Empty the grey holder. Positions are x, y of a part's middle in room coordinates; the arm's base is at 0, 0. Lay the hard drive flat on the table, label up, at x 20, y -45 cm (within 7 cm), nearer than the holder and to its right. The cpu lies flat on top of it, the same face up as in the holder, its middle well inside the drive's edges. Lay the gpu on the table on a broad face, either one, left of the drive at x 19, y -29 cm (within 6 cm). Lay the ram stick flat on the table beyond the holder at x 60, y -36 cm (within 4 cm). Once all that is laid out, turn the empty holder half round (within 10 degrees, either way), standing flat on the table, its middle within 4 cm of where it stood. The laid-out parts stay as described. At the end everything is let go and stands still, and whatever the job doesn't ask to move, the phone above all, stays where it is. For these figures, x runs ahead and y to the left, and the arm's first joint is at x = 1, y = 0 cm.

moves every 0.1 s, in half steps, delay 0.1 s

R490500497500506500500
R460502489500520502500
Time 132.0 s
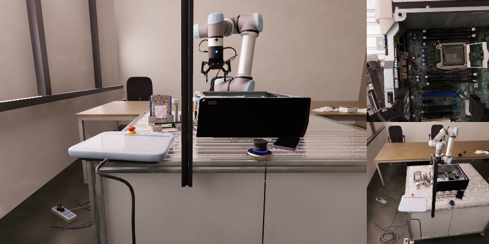C511 R543508541504600506600497493087

R417506480498542502500
R363510473499568504500
R313516472497592506500
R267524479497612508500
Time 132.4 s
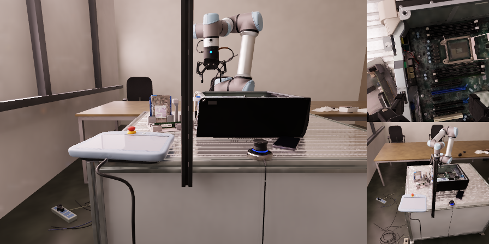C511 R534509539504600505598497478087

R235530492497626508500
R288526499497600506500
R280530516497604506500
R282532530497602506500
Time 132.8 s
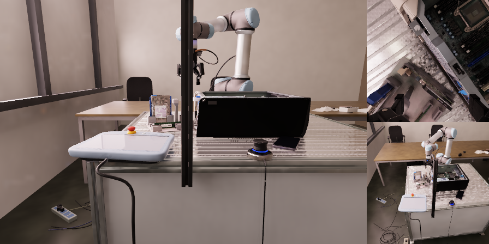C511 R507512537503600503577500437087

R280534542497602506500
R296534548497594504500
R338528543497574504500
R391520532498550502500
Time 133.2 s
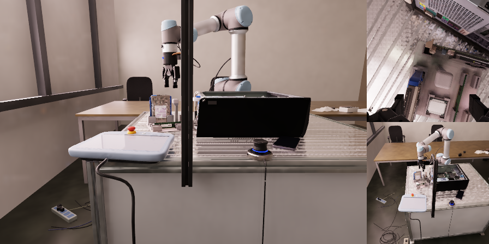C511 R482516541501600501546500411087

R434512521498530502500
R465506511500516500500
R483502506500506500500
R492500501
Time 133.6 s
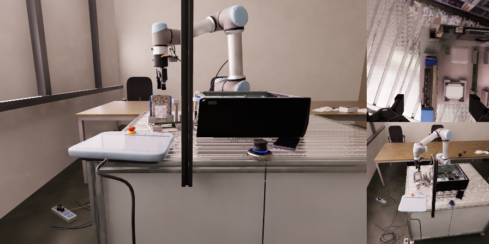C511 R472518544500600500531500405087

R496500501
hold
hold
hold
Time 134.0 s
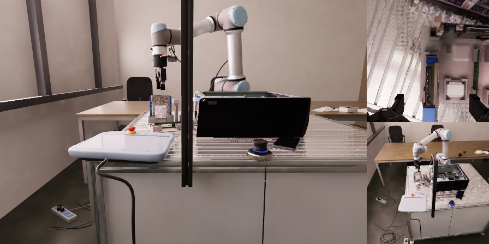C511 R471518544500600500530500405087

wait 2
R498526500500502500500
R494576503
R493602507500504500500
R495592507
R497566506
R499538504
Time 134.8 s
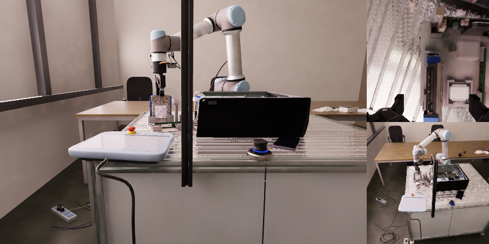C511 R470527545500600500529500404087

R500520502
R500510500
hold
R500496500
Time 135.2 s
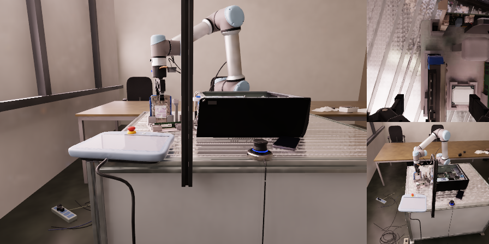C511 R470531545500600500528500404087

R500492500
R500492500
R500492500
R500492498
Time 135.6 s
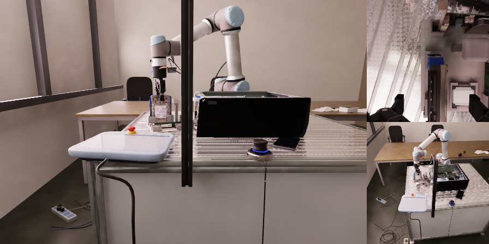C511 R470531545501600500528500404087

R500494498
hold
hold
hold
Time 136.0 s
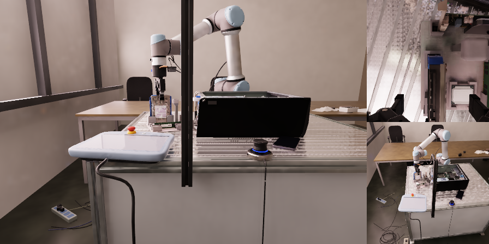C511 R470530545500600500528500404087

hold
hold
R500502500500500500460
R500502500500500500460
R500502502500500500460
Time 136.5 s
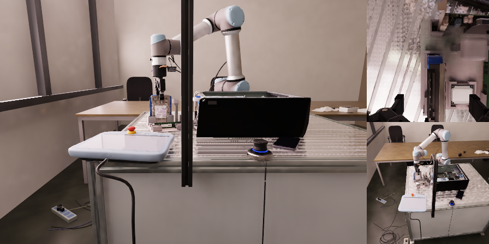C511 R470530545500600500528500404087

hold
R500502502500500500460
R500500502500502500460
R500500500500502500460
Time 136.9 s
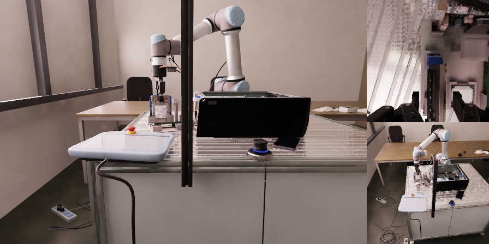C511 R470531545500600500529500404048

R500498500500502500460
R498488500500500500460
R498480500500500500470
R500458500500500500475
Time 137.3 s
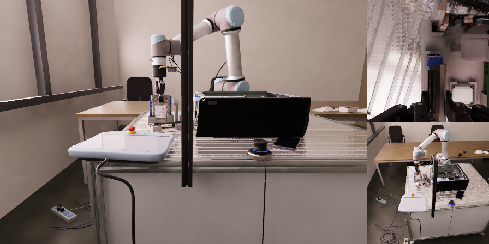C511 R470531545500600500528500404025

R498438498500500502475
R498408500500500502475
R498384500
R494372515484504498490
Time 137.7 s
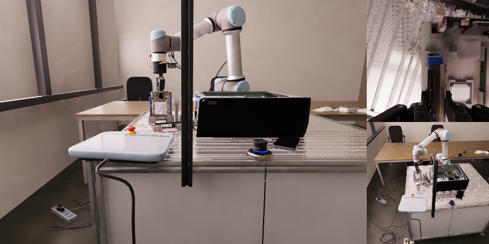C511 R470524545500600500528500404025

R492364529467508496490
R489368544453512494490
R487374556443514493490
R484384565437516494490
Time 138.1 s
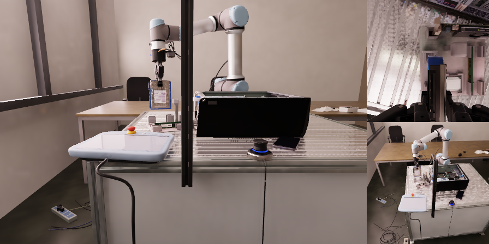C511 R469509548502599490525490404025

R485394570434516492490
R487420554449512494490
R491446537465508496490
R495468521480504499490
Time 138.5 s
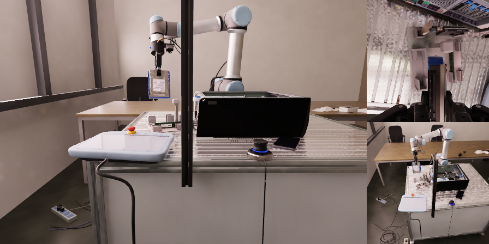C511 R467497556504594465518465408025

R497484510490502499490
R499492504
R500496502
hold
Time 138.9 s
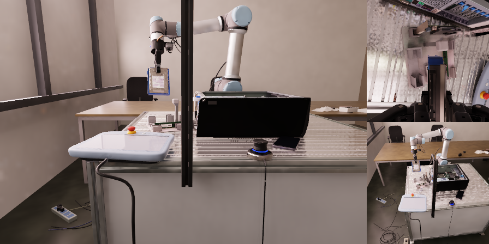C511 R467494558504591459516459410025

hold
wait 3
R497512504
R485542524495498495490
R470586550486498486490
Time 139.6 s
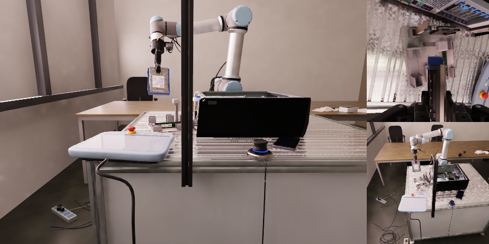C511 R467494558504591459517459410025

R456636584473498479490
R450674615458502475490
R451700639444506475490
R464658613453508482490
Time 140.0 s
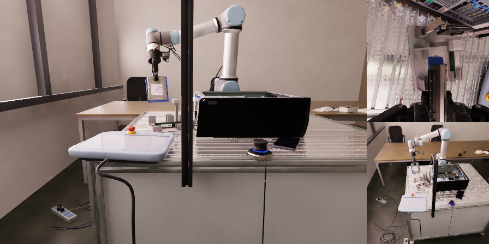C511 R462508567511586451514450415025

R473658620446512487490
R482650623441520493490
R486646629437526498490
R492634626436532504490
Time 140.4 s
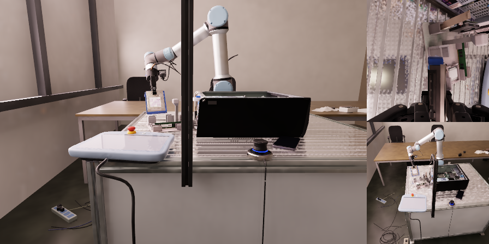C511 R458528582514573433506431428025

R496610609444532507490
R499580583457528510490
R501552554471520508490
R500530532482512504490
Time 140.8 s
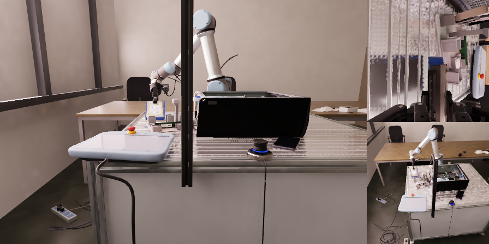C511 R458542595503555416500416445025

R500516516490506503490
R499508508
R501504504
hold
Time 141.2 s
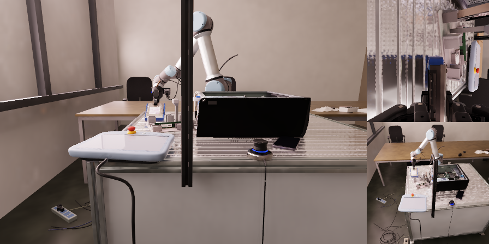C511 R458545598499550414500414450025

hold
hold
hold
hold
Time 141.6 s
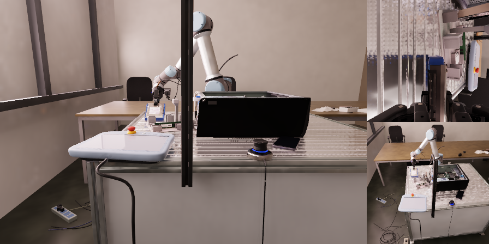C511 R458545598499550413500413450025

hold
R500506500502500498540
R500514502502500498540
R501520508500500500540
R500526512500500500540
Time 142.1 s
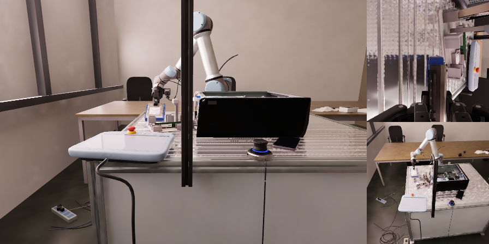C511 R458545598499550413499413450027

R500528518500500500540
R499528522500500500531
R501528524500500500517
R499528524500500500510
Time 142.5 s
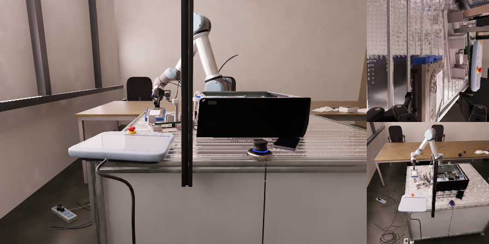C511 R458549600499550413499413450066

R499524526500500500508
R500520528
R498512531
R498508533
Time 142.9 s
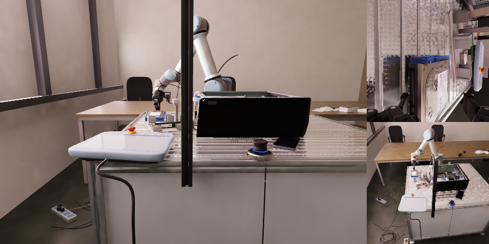C511 R458552603499550413499413450075

R498500533
R498496534
R500484534
R500476534
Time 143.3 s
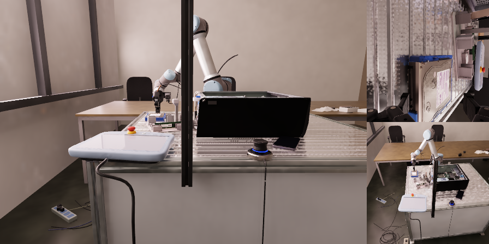C511 R458552607499550413499413450075

R499464524
R500454514
R502432486507486509500
R505412459512474517500
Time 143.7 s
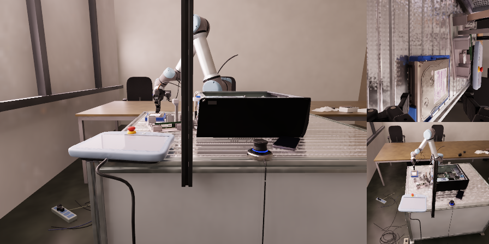C511 R458548610499550413499413450075

R505424459512474517500
R504442465510478513500
R501466480507486509500
R501482490505492505500
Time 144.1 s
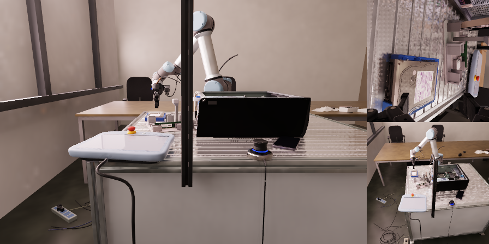C511 R459540605504553416508416447075

R499490496
R500494498
hold
hold
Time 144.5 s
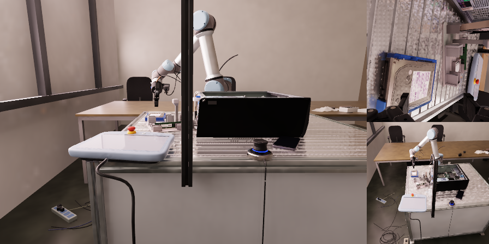C511 R459538605506555417511417446075

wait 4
R501504494500496500500
R505510477507484505500
R510520452516464512500
R516532423527440521500
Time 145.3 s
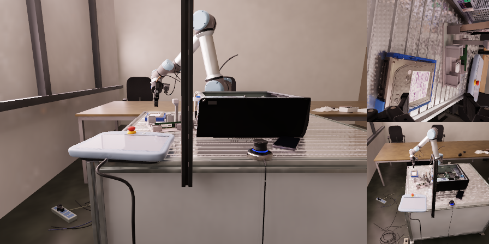C511 R459538604507556417513417445075

R519542395538416531500
R519546368548394540500
R516548345553378550500
R510542323556368559500
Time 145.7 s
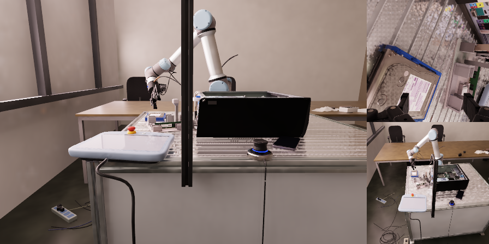C511 R461543592524569431540428443075

R505532300555362568500
R500518280552360572500
R502502264548364575500
R507486253542372575500
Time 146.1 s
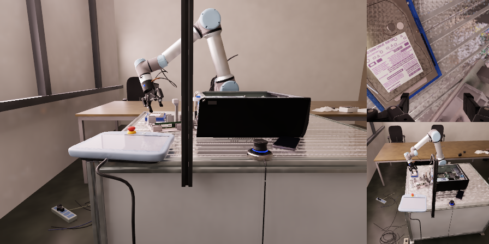C511 R462547570533589467583456465075

R515472254533384572500
R525464269526398565500
R529462301519418554500
R529468347513440541500
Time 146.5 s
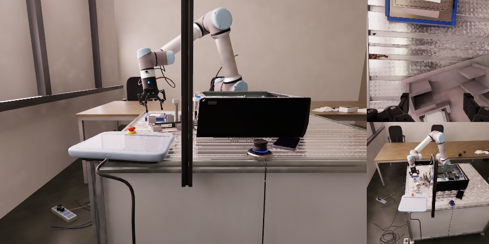C511 R463545541514599494599487507075

R521478398507462525500
R514486440504478516500
R508494469503488508500
R504498485502494504500
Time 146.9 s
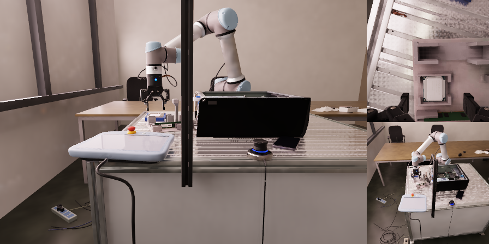C511 R466541527501600499596499526075

R501500494
hold
hold
hold
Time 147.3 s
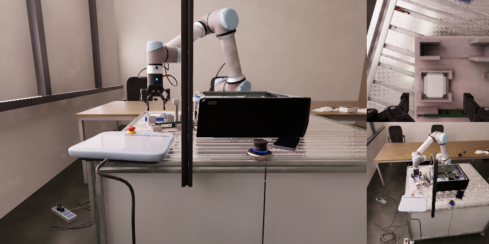C511 R466541526500600500596500528075

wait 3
R500538500
R502606498
R506640499
R506624499
R506590499
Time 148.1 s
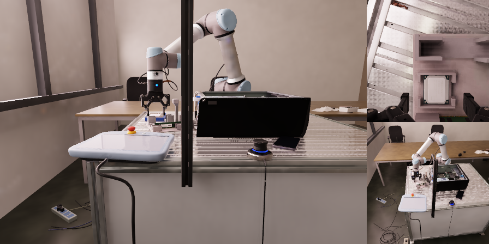C511 R466550525500600500596500528075

R504552501
R504526499
R502512500
R502506500
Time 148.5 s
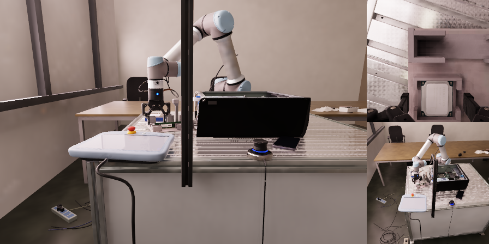C511 R466559526500600500596500528075

hold
hold
hold
hold
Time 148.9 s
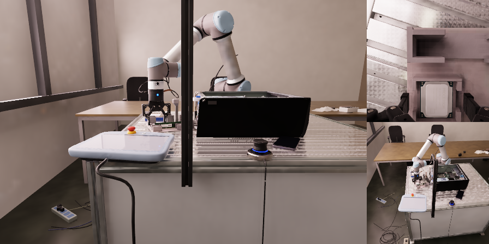C511 R467559525500600500596500528075

hold
R500498500500502500460
R500498500500502500460
R500498500500502500460
hold
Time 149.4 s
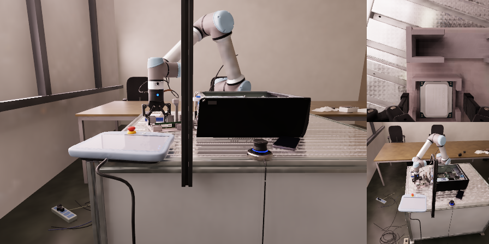C511 R467559526500600500596500528070

R500498500500500500460
R500498500498500500460
R498498500498500500460
R498498500498500500460
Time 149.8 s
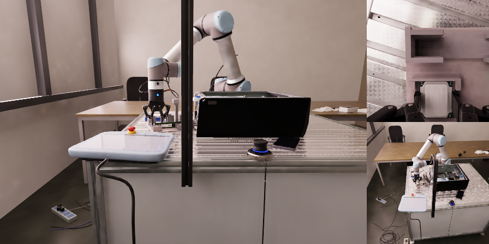C511 R467559525500600500596500527044

R498500500500500500460
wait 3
R500492500
R500486500
R500468500
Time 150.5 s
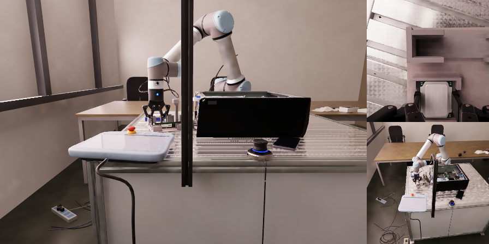C511 R467559525500600500596500527044

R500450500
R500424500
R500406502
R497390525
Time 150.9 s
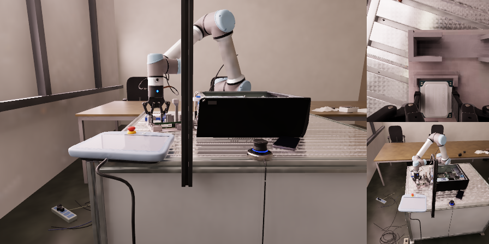C511 R467554526500600500596500527044

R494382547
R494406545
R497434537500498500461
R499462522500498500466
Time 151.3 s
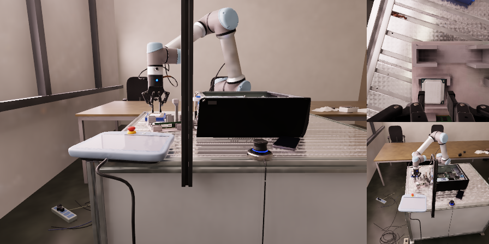C511 R466541529500600500596500527028

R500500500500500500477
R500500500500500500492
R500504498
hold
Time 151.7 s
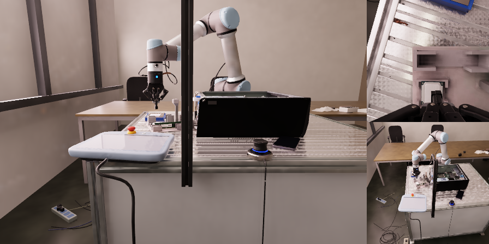C511 R466538531500600500596500528000

hold
hold
R501502494500500500540
R503502492500500500540
R502504488500500500540
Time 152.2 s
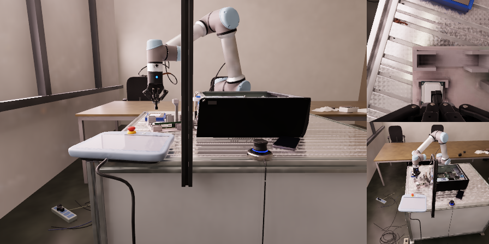C511 R466539531500600500596500528001

R504504485500500500540
R504504485500500500540
R502502488500500500540
R502502488500500500536
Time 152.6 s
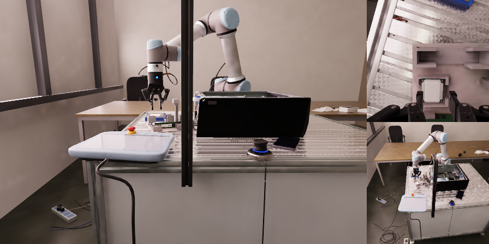C511 R466539529500600500596500528039

R503502490500500500535
R503502490500500500529
R503502492500500500517
R503502492
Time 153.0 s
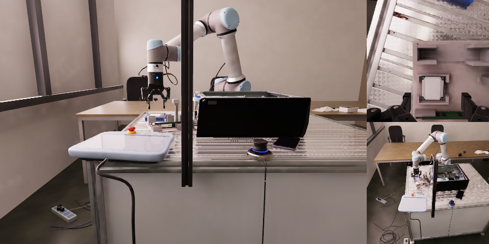C511 R466539528500600500596500528073

R503502492
R501502492
R501502492
R501502492
